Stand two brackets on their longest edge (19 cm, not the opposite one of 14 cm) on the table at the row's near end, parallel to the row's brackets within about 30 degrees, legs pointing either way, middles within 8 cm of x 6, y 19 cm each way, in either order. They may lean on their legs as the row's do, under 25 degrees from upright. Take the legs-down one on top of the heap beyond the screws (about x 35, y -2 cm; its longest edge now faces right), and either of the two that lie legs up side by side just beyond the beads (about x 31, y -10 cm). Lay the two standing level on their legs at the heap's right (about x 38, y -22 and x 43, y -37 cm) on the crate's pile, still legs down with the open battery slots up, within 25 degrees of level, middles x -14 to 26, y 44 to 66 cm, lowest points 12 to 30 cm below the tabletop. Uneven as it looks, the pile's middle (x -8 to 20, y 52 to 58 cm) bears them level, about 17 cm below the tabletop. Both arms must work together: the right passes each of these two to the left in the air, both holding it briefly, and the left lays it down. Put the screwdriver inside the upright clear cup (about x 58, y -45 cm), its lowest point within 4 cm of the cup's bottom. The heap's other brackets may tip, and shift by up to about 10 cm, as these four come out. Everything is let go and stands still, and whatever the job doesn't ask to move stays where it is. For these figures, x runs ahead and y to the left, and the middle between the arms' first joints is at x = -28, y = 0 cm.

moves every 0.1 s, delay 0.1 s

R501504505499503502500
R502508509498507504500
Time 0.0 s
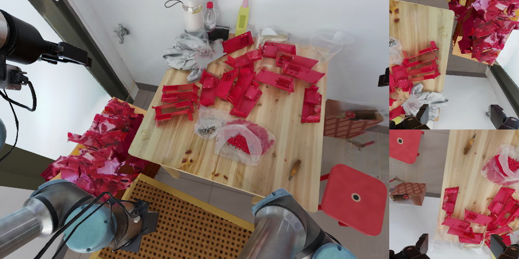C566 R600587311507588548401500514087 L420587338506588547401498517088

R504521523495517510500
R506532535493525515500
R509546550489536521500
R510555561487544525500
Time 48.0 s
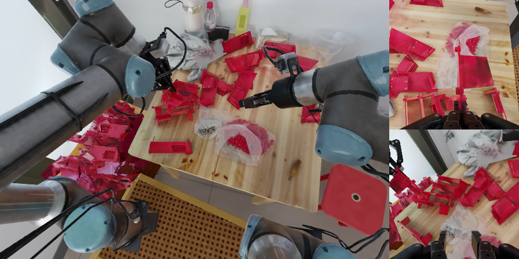C566 R536632326451582531585537536040 L473634345529595495484500401003

R581533449455545484500 L476514472518481555497
R581533449455544484500 L476514472518481555497
R580533448455544484500 L477513472518482555497
R578536449457542485500 L479517474517484550497
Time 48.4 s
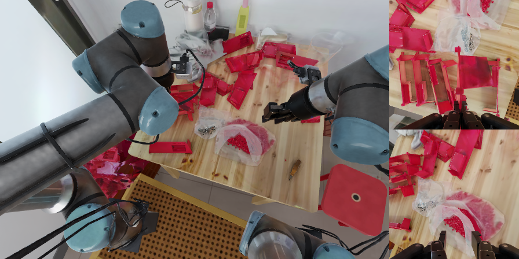C566 R557641313472596508594529483040 L466639337477597510499510401003

R576538450459540486500 L482521477515486546497
R569545453465534488500 L487530483512490535497
R564551456471529489500 L491538488509493525497
R553557461479521492500 L495538493506496516497
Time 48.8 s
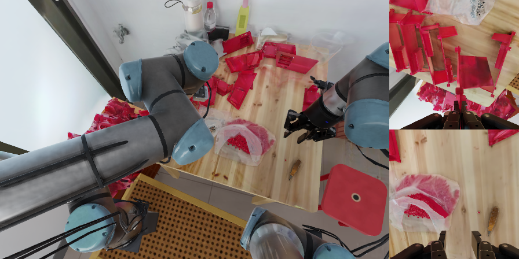C566 R574652301481597485586509450040 L463646332447583516504521402003

R545562465485515495500 L496536495503498509497
R533554473491509497500 L498526497502499505497
R524545479494505498500 L499517498
R515530486497502499500 L499509499
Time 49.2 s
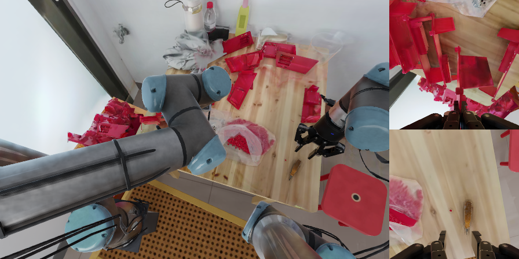C566 R582664295482596478581501441040 L462653331442580517504524403003

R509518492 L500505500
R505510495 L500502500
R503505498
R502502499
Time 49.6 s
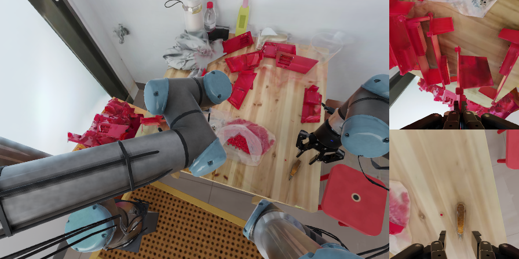C566 R584668293482596477581500441040 L462654331441579517504524403003

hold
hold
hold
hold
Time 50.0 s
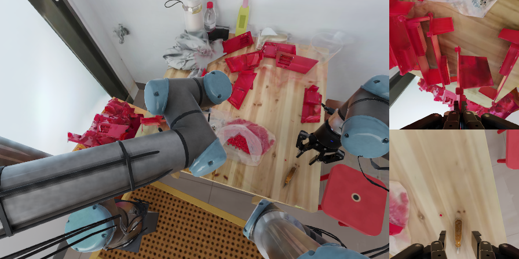C566 R584669293482596477581500441040 L462654331441579518504524403003

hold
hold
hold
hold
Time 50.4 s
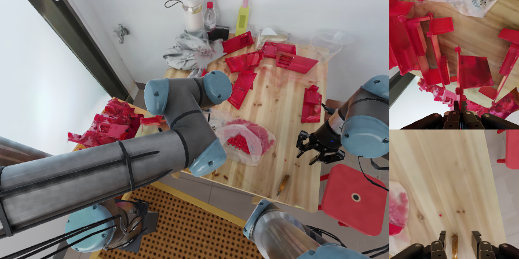C566 R584669293483596476581500441040 L462654331441579517504524403003

hold
R496501495 L501505499
R491502490 L502511498
R480504476 L503524497500501499497
R470507464 L503537496
R464513457 L503545497
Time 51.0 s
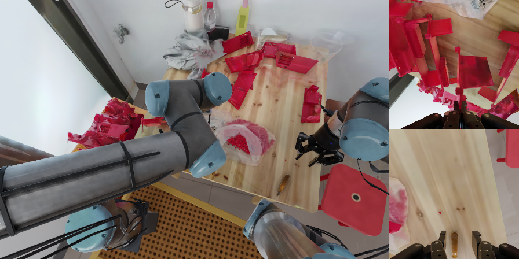C566 R581669288483596476581500441040 L463658331442580518503524403003

R461519454500499500500 L502550498
R470532465 L501544499
R479543476 L500537499
R488544486 L499529499
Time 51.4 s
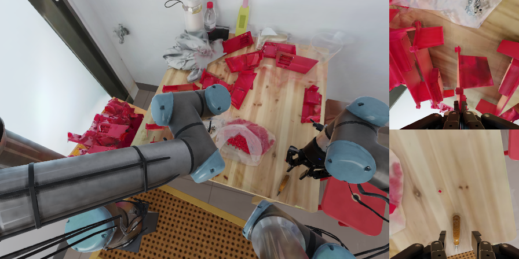C566 R573676279483596476581500442040 L463669331442580518503524403003

R493541493 L499524499
R496535496 L499517499
R497529498 L499511500
R498521499 L499507500500501501527
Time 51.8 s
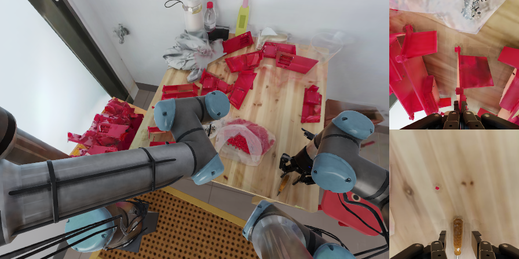C566 R572684278483596476581500442040 L463673330442580518503524403003

R499513499 L499504500500501501527
R499508500500500500460 L499503500500501501527
R499504500500500500460 L499502500500500501527
R499502500500500500460 L500501500500500500512
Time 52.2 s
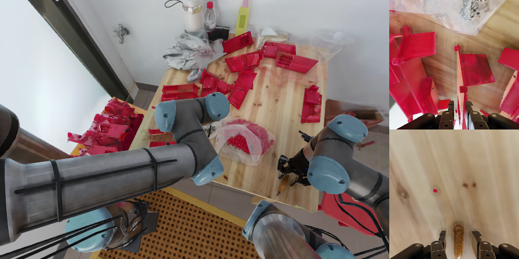C566 R572687278483596476581500442040 L463674330442579518502524403031

hold
R499501500500500500472
R499501500500500500485
R499501499500500500485
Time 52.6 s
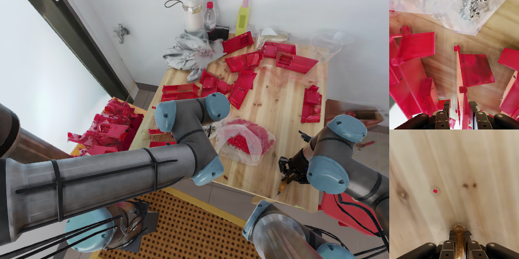C566 R572687278483596476581500442014 L463674330442580518503524403030

R499501499500500500485
R499494499 L501495500
R499487499 L502489499
R499467499 L506474498
R501448501 L511459497
R502429505 L513447496
R503416508501500499490 L514438496
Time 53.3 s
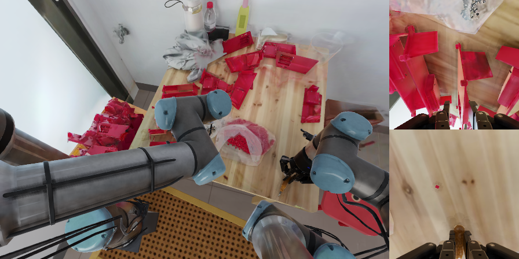C566 R572677278483596476581500442014 L465665330442580518503524403030

R508416519503500498490 L512425496
R513420529504500497490 L510414497
R521435547507500496490 L501410498
R528449561509500494490 L492409500
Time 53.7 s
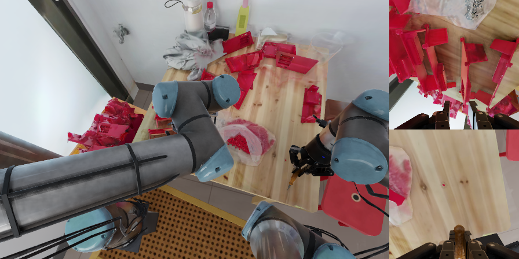C566 R575658285485597479581500442014 L468647329442580518503524403030

R535464578511500493490 L473421503500500500540
R540476589512500492490 L456433507500500500540
R544484598513500491490 L434451511500500500540
R546488603513500491490 L418465515500500500540
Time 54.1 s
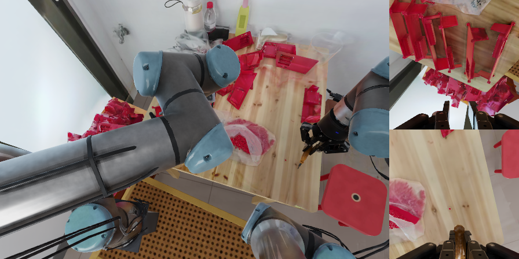C566 R585651304491599488581500442014 L459630331442580518503524403053

R547491605513500491490 L407475517500500500540
R547492606514500491490 L399482517500500501527
R547492606514500490490 L403486516500500501518
R547493606514500490490 L409489515500500501517
